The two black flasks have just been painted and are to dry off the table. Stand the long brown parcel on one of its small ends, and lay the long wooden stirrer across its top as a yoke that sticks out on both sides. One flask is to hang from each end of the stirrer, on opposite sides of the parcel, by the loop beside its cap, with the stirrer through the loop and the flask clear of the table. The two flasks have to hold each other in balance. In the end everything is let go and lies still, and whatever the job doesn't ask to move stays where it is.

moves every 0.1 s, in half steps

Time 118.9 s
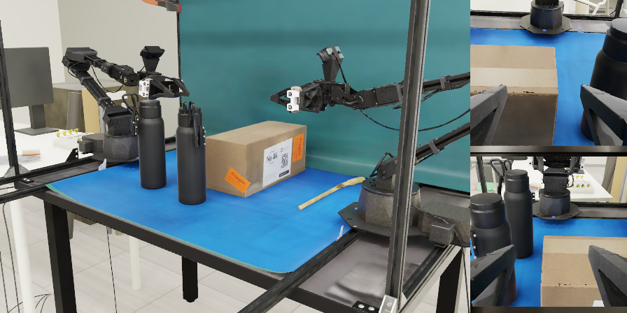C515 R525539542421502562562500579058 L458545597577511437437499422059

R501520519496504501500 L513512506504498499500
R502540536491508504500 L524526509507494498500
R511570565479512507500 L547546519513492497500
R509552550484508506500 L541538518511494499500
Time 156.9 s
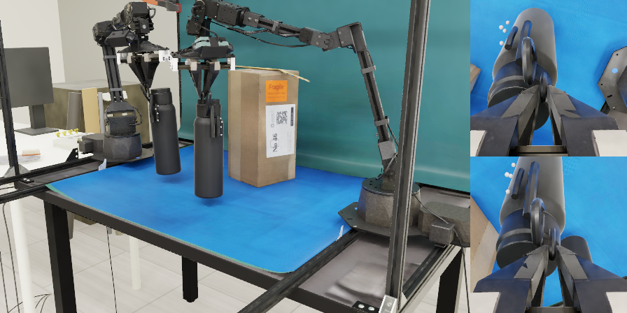C515 R478537540493599513403496475005 L436538589504600495407506536005

R595482518497522503496 L550490543489434489496
R593484518497522503496 L550490543489436489496
R591486517497522503496 L550490545489436489496
R591488517499522502496 L552490546489436489496
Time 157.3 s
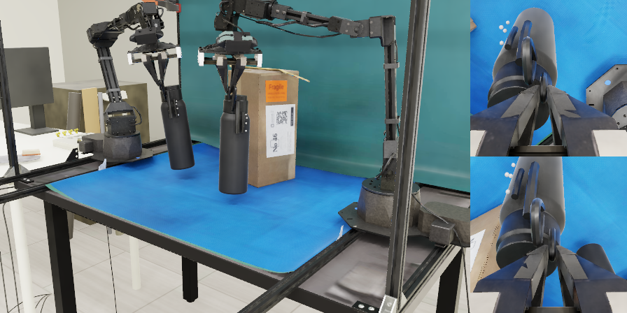C515 R495535542493599512401495488005 L444538598512599492401512495005

R590490519499522502496 L554490546489434489496
R588494520498522501496 L554488544487434488496
R587496522498524501496 L555488547487434488496
R587498524498524501496 L555486547487436488496
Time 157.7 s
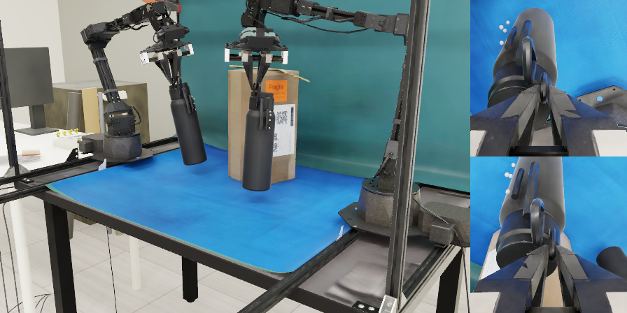C515 R511533545494599512400493501005 L452537606520598492413514453005

R586500526498524499496 L555488547488436490496
R586500528498526499496 L555486547489434489496
R587500531498526499496 L558484545489434489496
R585502532498528499496 L558482543489436487496
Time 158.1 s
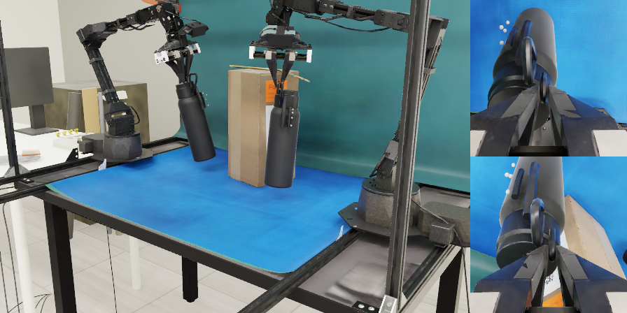C515 R526532549494599513402492517005 L460536615526596495440512421005

R584502534499528498496 L561480542487436486496
R581504537497530497496 L561478542487436486496
R582506542497532497496 L563478543489436487496
R578508547499534496496 L561476542489436487496
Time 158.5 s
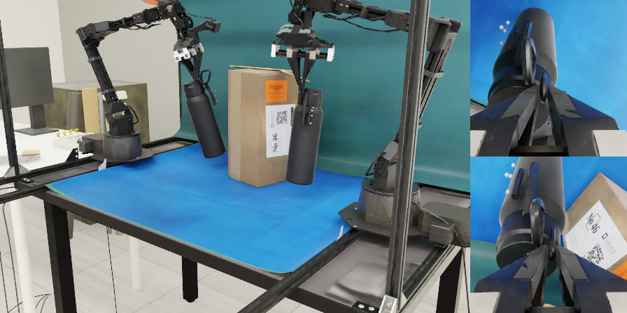C515 R539532554496599514406492533005 L466535621531595500474508404005

R577508551499534496496 L561476540490436485496
R571508559500538494496 L561474540488436482496
R567510566500542494496 L561474540490436483496
R550512574500544492496 L560474540490436485496
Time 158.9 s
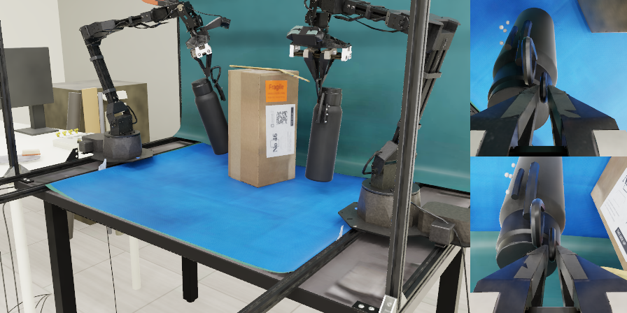C515 R554532563502599515418493556005 L476534628535593507521500402005

R533512582501544490496 L558474539490436485496
R511508574502534492496 L555474532492442483496
R497508563502524494496 L553474527494448484496
R492506543499512496496 L537476515497470489496
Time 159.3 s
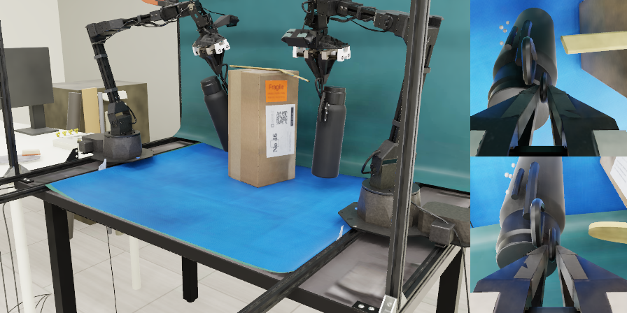C515 R556533572508598515430495571005 L483532632536592514554492416005

R496506528499506498496 L523480508500490492496
R499504518 L511482505502498494496
R498506514 L509482505502500494496
R500506515 L509482505502500492496
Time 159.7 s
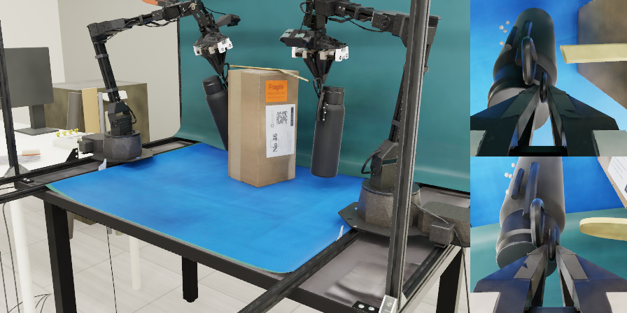C515 R556533573508598515431495572005 L484532632536592515556491418005

R500506515 L509484505502500492496
R501504513 L507488504
R502500509 L506490502
L504494501
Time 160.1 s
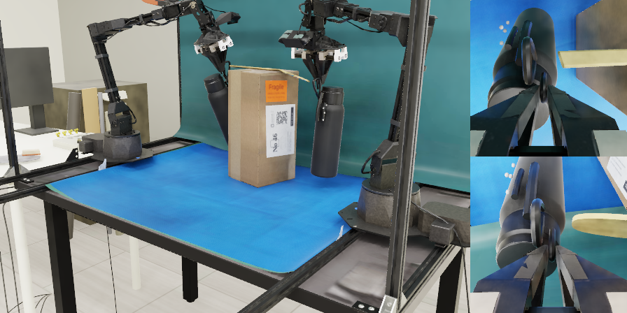C515 R556533575509598515431495572005 L485530633538591516556491418005

L501496502
hold
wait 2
R496500499502498494496 L501496496
R493496496505496491496 L504490495501498502496
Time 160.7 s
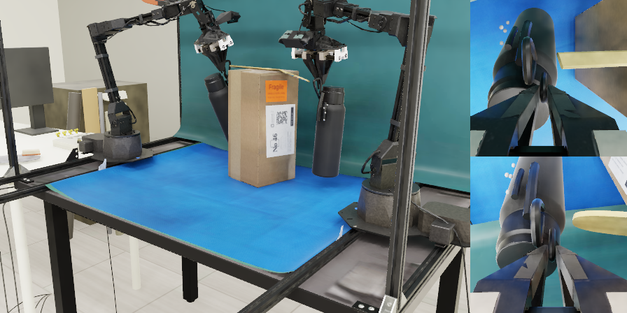C515 R557533575511598515431496573005 L485529633539591516556490418005

R487496501504496493496 L507492491
R481496503 L509500484
R479494509 L513502477
R478494512 L514502473
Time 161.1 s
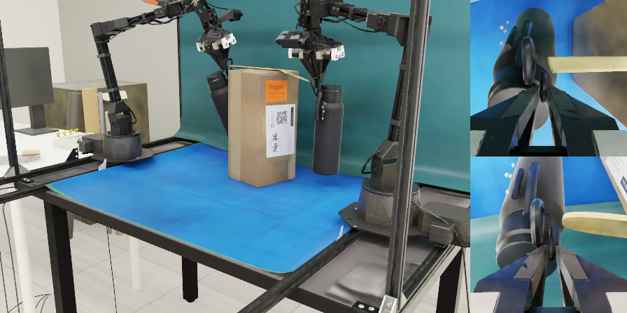C515 R555532577513598516431497572005 L487528631538591517557491419005

R473492515 L516504471
R468490518 L517504469
R462488523 L517504469
R462486525 L514502471
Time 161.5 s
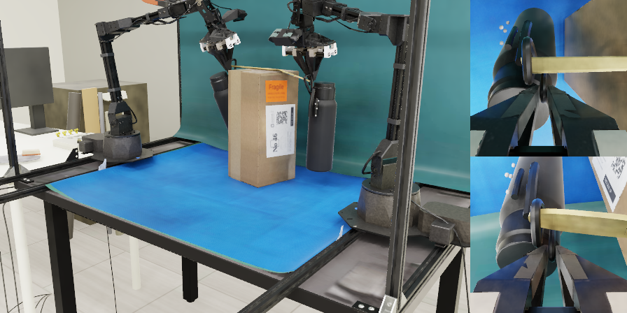C515 R550531581513598516431497572005 L490528627538591517557491419005

R470490517 L510502480
R473492513 L510502480
R476492512 L510502478
R479492509 L507502481
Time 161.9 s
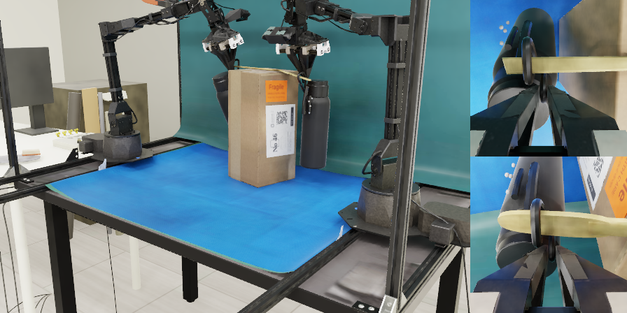C515 R546530584513598516431497572005 L493529625538591517557491419005

R484492504 L502502484
R487494501 L498502491
R489502495493500510496 L498504493
R488506490483504522496 L498508493
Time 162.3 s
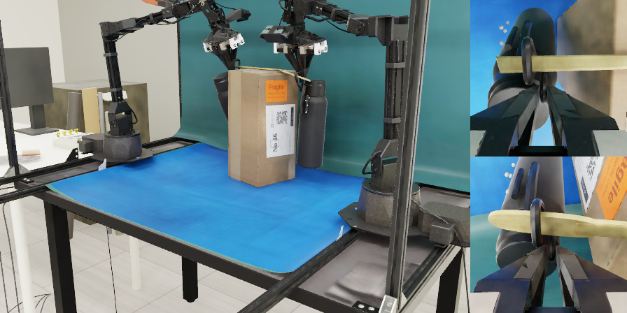C515 R544530585510599514431497572005 L493529624538591517557491419005

R488510490479506531496 L496512491
R496510493476508533496 L498514493
R496510493478508533496 L496518493
R493510490476508533496 L495520496
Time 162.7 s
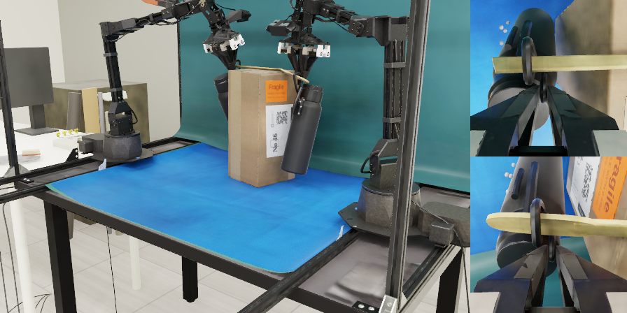C515 R544532584492600501436494576005 L493529624539591517557491418005

R492508492483504522496 L495516496
R494504492490500512496 L495510496
R494502492496498505496 L493508496
R494502492 L493508496
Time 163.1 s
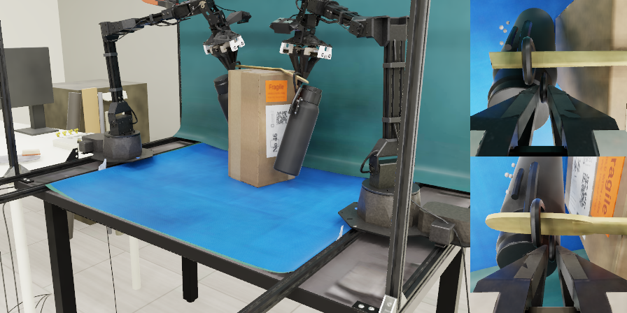C515 R544533584486599497437494578005 L493530623538591517557491418005

R496502493 L493508496
R496502493 L494504498
R496502493 L496502501
R497500495
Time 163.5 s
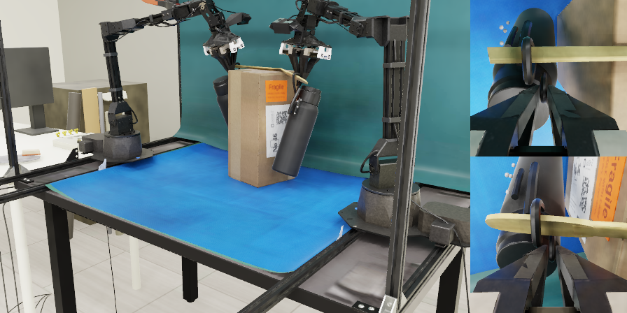C515 R543533584485599495437494577005 L493531623538591517557492418005

R499498496
hold
R501498498
R501496498
R501496498
R501496498
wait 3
R500498500500500500514 L500500500500500500514
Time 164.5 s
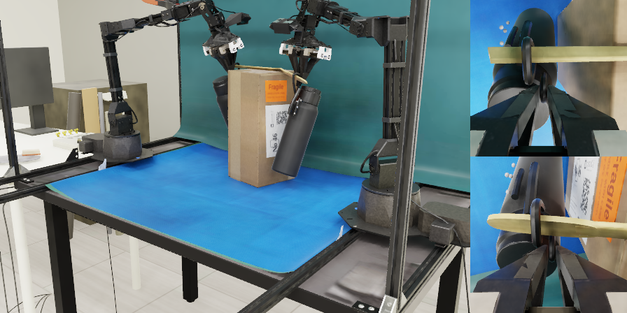C515 R543533583484599495437494577006 L493531623538591517557492418006

R500498500500500500514 L501500498500502500514
R500498500502500501511 L500500500500500500510
L502506499
R499504502 L502506499
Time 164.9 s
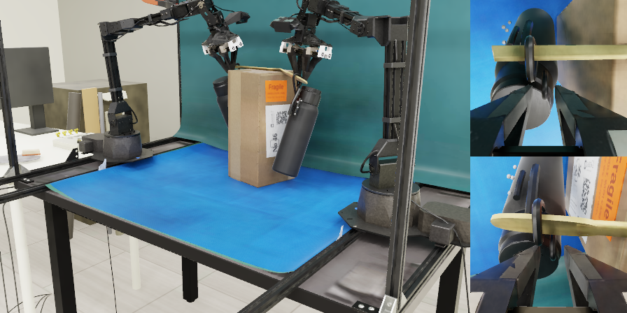C515 R544532583484599496437493577018 L492530623538591517557491418017

R499506502 L503506497
R499506502 L502506499
R500506500 L502504499
R500504500 L502504499
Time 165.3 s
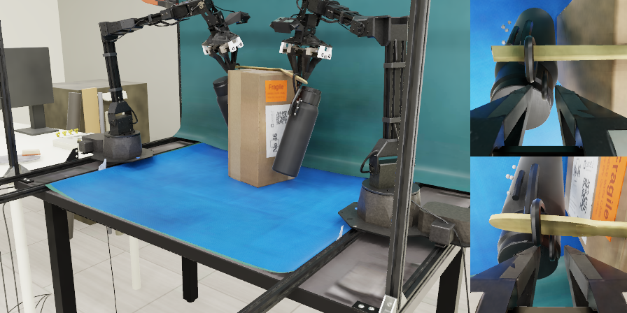C515 R544533583484599496437493577018 L492531623538591517557491418017

R507486506502500501500 L493486494499500498500
R514470510504500501500 L482468489498500493500
R523454515509500505500 L471450486497502489500
R529450516509502505500 L464436488496500484500
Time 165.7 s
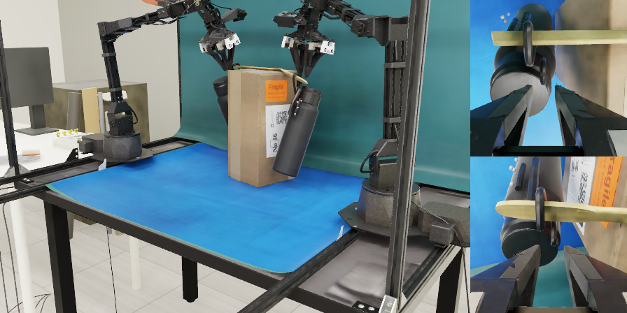C515 R546528584483599498436490576018 L489527621540590516556490418017

R535458493513502506500 L445444497497500481500
R537464471517502507500 L435458503497500481500
R534470460516502509500 L434472506497500482500
R522482473510502507500 L459488507497500489500
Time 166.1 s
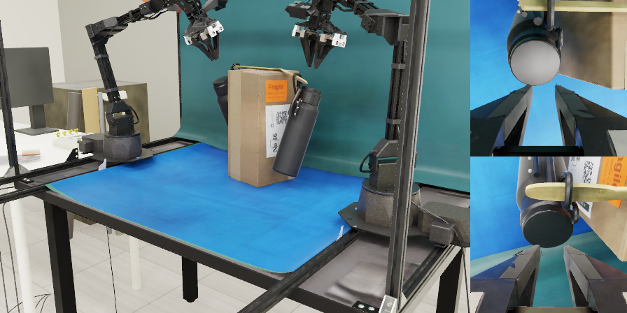C515 R551523580480598506437482575018 L480520621549586514555482418017

R519490476507502504500 L467492507498500491500
R519494478507502504500 L469494506500500494500
R519492478507502504500 L468494503500500494500
R517494482505502504500 L472496503500500494500
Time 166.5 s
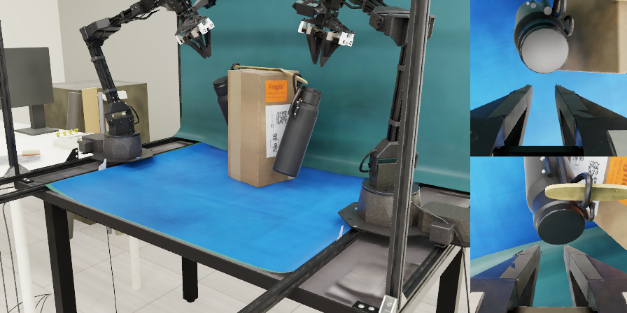C515 R554521575477597511437476574018 L474519622554583513554478418017

R514498487 L478498504
R511498489503502503500 L482498505501500496500
R509498490 L482500503
R511498491504502501500 L483500501499500498500
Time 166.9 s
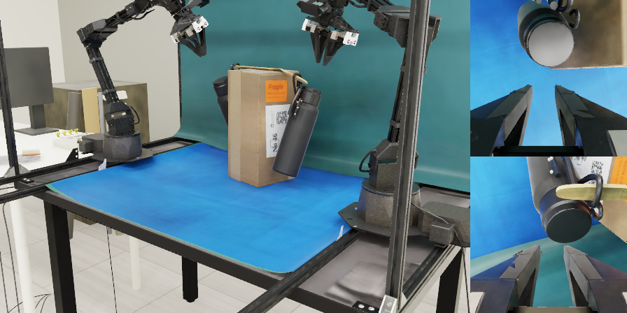C515 R556520572476596514437474573018 L471518622556582513553476419017

R510500493 L483502501499500498500
R510500494 L489502503
R506502500 L495504503
R505504504 L499504502
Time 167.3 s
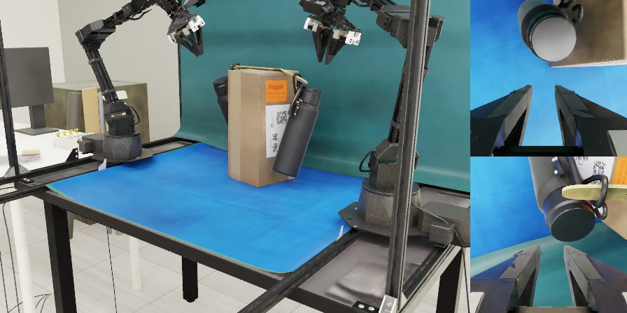C515 R556519571476596515437473573018 L469517622557581512553475419017

R505504505 L500506500
R505504505 L500506500
R503504505 L501504502
R503504503
R501504502
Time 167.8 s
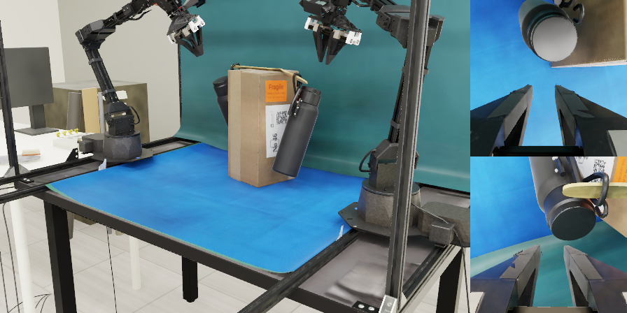C515 R557519571476596515438473573018 L469517623557581512553475419017

R501504502
hold
hold
hold
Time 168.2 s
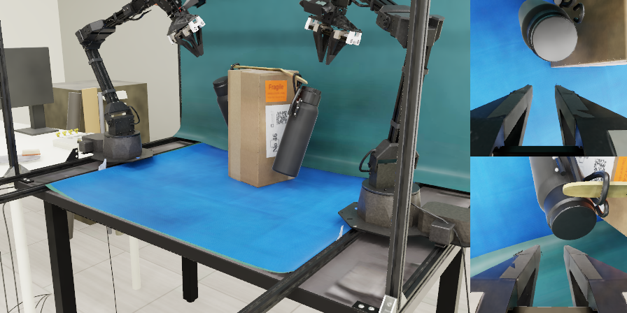C515 R557519571476596515438473574018 L469518623557581512553475419017

hold
hold
hold
hold
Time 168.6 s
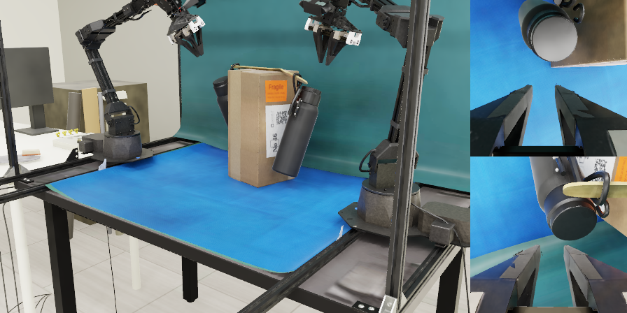C515 R557519571476596515438473574018 L469518623557581512553475419017

hold
hold
hold
hold
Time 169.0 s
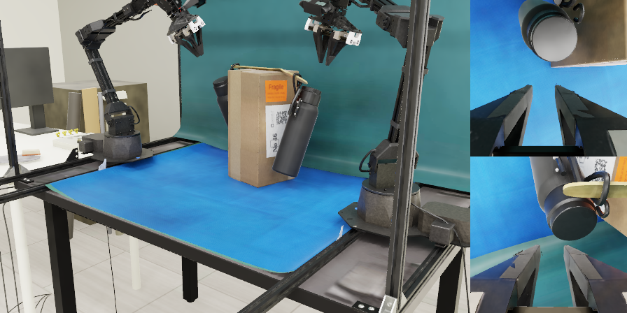C515 R557519571476596514438473574018 L469518622557581512553475419017

done
